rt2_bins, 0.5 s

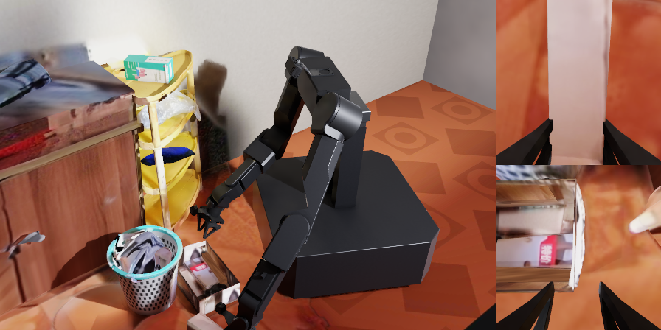R 540 -17 127, 49 20 -85, 37 -93 -1, 47. L 498 484 86, 35 -20 -91, -74 -65 -14, 42. Base. Camera 610 1584 1538, -13 -82 -56, -99 15 0

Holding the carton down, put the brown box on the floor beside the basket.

0 130 132 133 130 126 128 132 124 131 119 129 132 132 175 128 128 128
